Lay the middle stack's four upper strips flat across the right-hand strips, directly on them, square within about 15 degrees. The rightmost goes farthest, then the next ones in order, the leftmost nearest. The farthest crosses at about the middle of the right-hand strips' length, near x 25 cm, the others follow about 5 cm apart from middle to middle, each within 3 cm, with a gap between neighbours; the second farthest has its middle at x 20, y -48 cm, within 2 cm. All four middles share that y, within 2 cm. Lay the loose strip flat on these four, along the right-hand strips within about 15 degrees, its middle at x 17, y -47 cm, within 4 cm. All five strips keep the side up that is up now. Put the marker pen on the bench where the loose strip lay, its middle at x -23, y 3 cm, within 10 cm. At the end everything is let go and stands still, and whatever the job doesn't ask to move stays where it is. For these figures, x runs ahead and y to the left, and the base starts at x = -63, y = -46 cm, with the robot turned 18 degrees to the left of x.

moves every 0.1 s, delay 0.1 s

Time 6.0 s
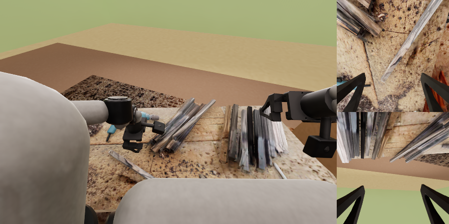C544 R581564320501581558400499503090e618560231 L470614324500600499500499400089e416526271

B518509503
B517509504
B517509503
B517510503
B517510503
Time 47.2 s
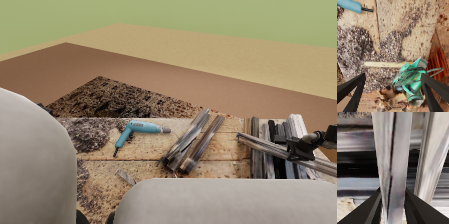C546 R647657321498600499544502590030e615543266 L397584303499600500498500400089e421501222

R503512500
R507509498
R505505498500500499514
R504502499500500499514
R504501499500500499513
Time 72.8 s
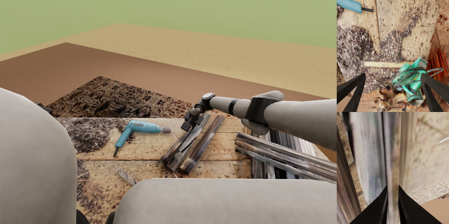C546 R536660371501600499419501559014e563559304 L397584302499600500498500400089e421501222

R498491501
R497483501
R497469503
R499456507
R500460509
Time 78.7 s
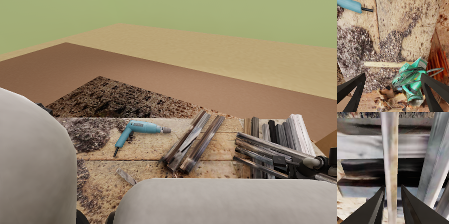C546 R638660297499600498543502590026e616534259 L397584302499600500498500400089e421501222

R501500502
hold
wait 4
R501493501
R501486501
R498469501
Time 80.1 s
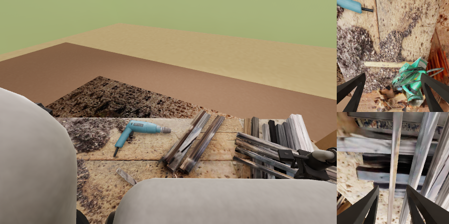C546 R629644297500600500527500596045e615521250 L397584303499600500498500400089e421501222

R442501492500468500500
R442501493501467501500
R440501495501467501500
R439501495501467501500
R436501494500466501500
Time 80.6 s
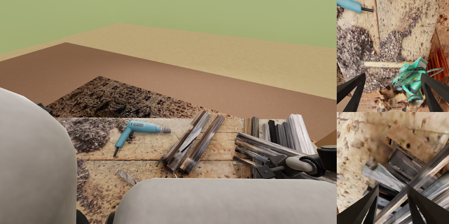C546 R601645292500600499472501596045e614520249 L397584302499600500498500400089e421501222

R438501493500466500500
R439502492500466500500
R439502492500467500500
R439502492500467500500
R438501492500466500500
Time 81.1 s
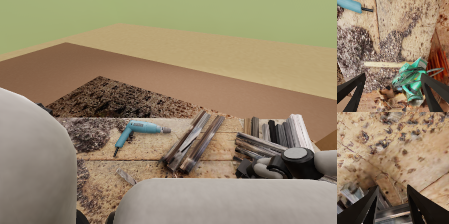C546 R571647289500600499424501565045e612524259 L397584302499600500498500400089e421501222

R438502491500466500500
R437502490500465501500e488523534
R437502489499465501500e485526535
R437503486498466500500
R437502487499466500500
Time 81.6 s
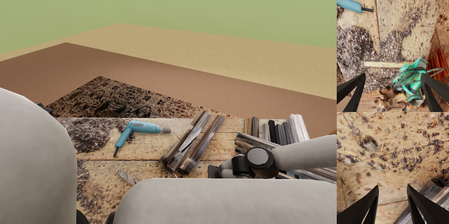C546 R542648286501600499401501513045e604534276 L397584302499600500498500400089e421501222

R437502490500465501500
R439503491500465501500
R440503491501466500500
R438502490501466500500
R438502489500465500500
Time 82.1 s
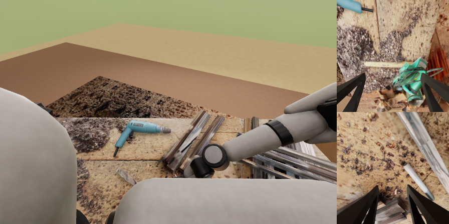C546 R512650282501600499410500456045e584546294 L397584302499600500498500400089e421501222

R442502490500467500500
R446501491501470501500
R458501491500477500500
R466501493500481500500
R476500495500486500500
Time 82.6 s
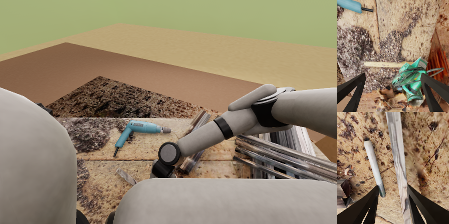C546 R489651279501600500439501421045e560553303 L397584302499600500498500400089e421501222

R483500496500490501500
R491500498500495501500
R498501500
hold
hold
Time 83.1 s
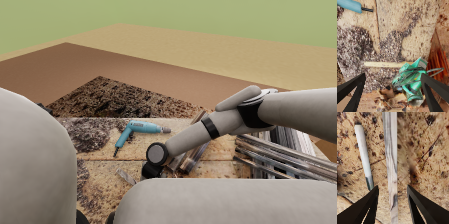C546 R485651278501600500444500417045e554554303 L397584302499600500498500400089e421501222

R498504501500498500500
R495509503500497500500
R496515502
R499518499
R502520497
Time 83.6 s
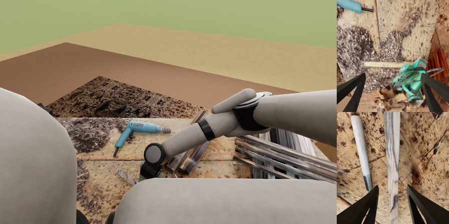C546 R483656280500600500446500416045e552557303 L397584302499600500498500400089e421501222

R502520497
R500518498
R501517498
R501514498
R501511498
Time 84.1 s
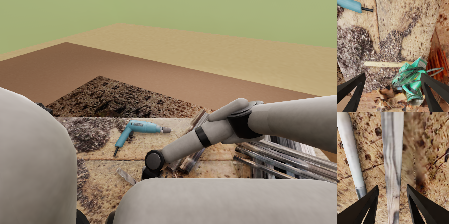C546 R483664279501600500446500416045e550562301 L397584302499600500498500400089e421501222

R500506498500500500460
R501503498500500500460
R501501499500499500469
R502501499500499500480
R501501499501499500480
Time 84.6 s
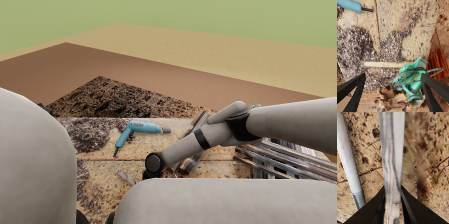C546 R483666279501600499446500416022e550562301 L397584302499600500498500400089e421501222

R501501499501500500480
R502494499
R502487499
R501468499
R500454501
R499452504
R501458503
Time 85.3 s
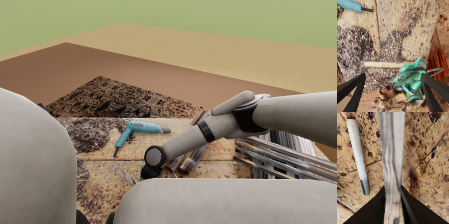C546 R483651278500600499447499415022e552555303 L397584302499600500498500400089e421501222

R502471501
R503482502
R503492501
R502496500
R501497499
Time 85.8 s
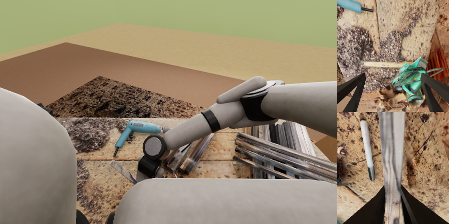C546 R483643279500600500446500416022e555548304 L397584302499600500498500400089e421501222

R500497499
R500497499
R501497499
R501498499
R500497499
R500498499
R500498499
R501498500
R501498500
R501498499
R507497501500501500490
R514497503500503500490
R531497508500508500490
R544498511500511500490
R560499515500515499490
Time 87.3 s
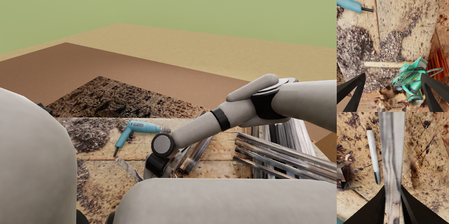C546 R493642280500600499440499420022e565545302 L397584302499600500498500400089e421501222

R569499518501518499490
R572497519501519499490
R573496519500519499490
R571496519501519500490
R571496519501519500490
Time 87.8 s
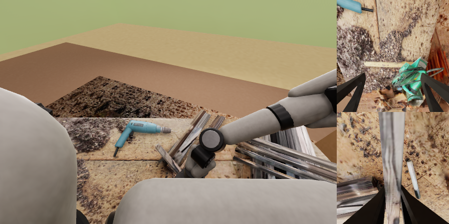C546 R530641289501600499416500445022e592531288 L397584302499600500498500400089e421501222

R571496517501519500490
R570495517501519500490
R571496518501519499490
R573496518501518499490
R573496517500518499490
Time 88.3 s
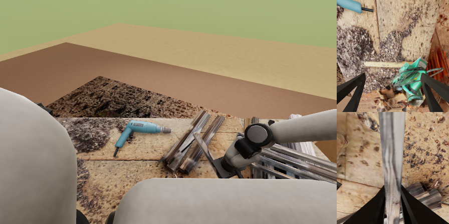C546 R560640297499600499404499471022e605522272 L397584302499600500498500400089e421501222

R572496516500518499490
R572497516500519499490
R569495518501518500490
R570496518501518500490
R569497515500518500490
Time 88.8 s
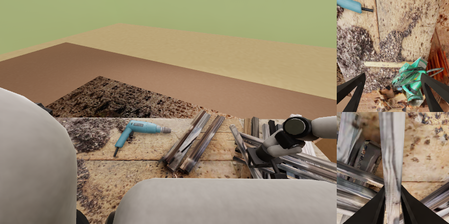C546 R596639306500600500400500502022e609519263 L397584302499600500498500400089e421501222

R568498513499519500490
R567498514500519501490
R566498514500518501490
R565499513499518500490
R550509512499514500490
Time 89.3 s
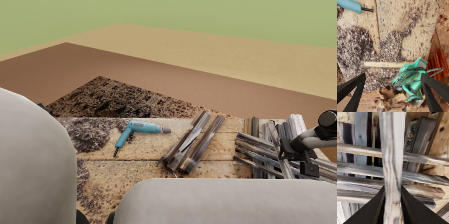C546 R633638312501600499406502534022e610525266 L397584302499600500498500400089e421501222

R538518511500511501490
R518529504499506502490
R507534498
R499528498
R498521502
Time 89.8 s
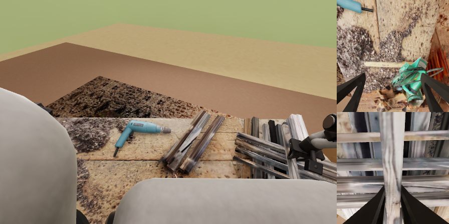C546 R642650314499600498410501544022e608538275 L397584302499600500498500400089e421501222

R500511504e502510499
R503507503e504506497
R503505496500500499517
R502503496499500499517
R501503496499500498516
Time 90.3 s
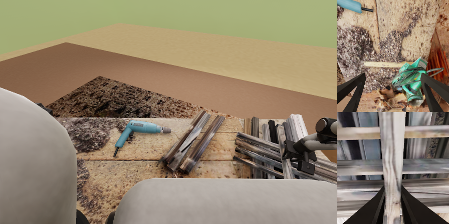C546 R642653316499600500410499544034e608542276 L397584302499600500498500400089e421501222

R501501498
hold
hold
hold
hold
hold
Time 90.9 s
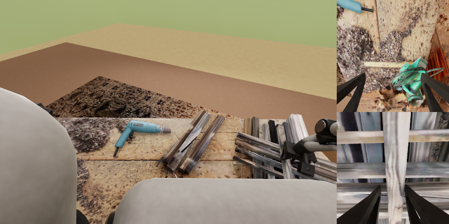C546 R642654315500600499410501544038e608542276 L397584302499600500498500400089e421501222

hold
hold
R500492500
R500484500
R501464500
R501448498
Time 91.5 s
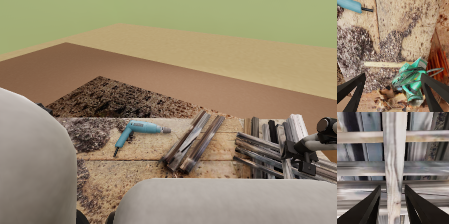C546 R642648315500600499410501543038e610536271 L397584302499600500498500400089e421501222

R494437485501503500540
R488434473501506500540
R483439462500508500538
R485443462501508499519
R485454469501506500508
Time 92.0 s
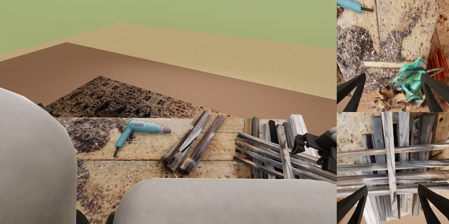C546 R634620302500600499414501551087e612515251 L397584302499600500498500400089e421501222

R488462475501505500500
R493475484501503500500
R493485489500502501500
R498493495
R497498497
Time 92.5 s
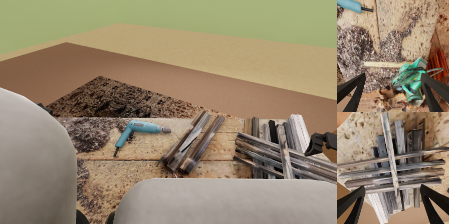C546 R630609294500600500417500556088e610508235 L397584302499600500498500400089e421501222

R499499498
R500499498
hold
hold
hold
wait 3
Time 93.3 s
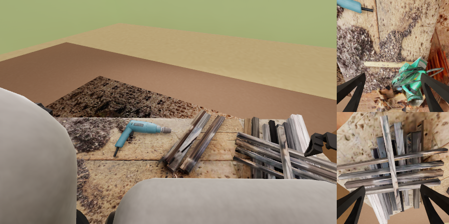C546 R630608294500600500417500556088e610508234 L397584302499600500498500400089e421501222

hold
hold
hold
hold
hold
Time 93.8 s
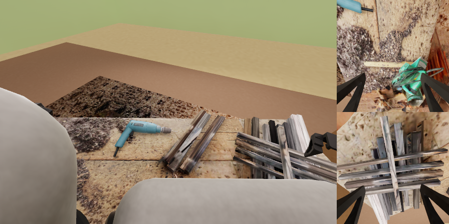C546 R630608294500600499417500556088e610508234 L397584302499600500498500400089e421501222

hold
hold
hold
hold
hold
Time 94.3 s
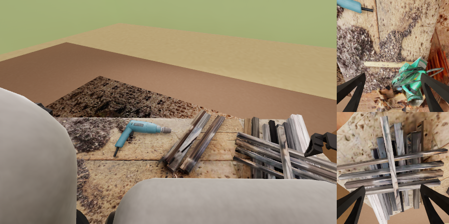C546 R630608294500600499417500556088e610508234 L397584302499600500498500400089e421501222

hold
hold
hold
hold
hold
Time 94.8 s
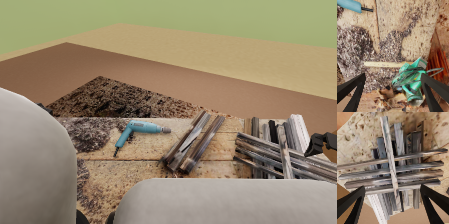C546 R630608294500600499417500556088e610508234 L397584302499600500498500400089e421501222

done
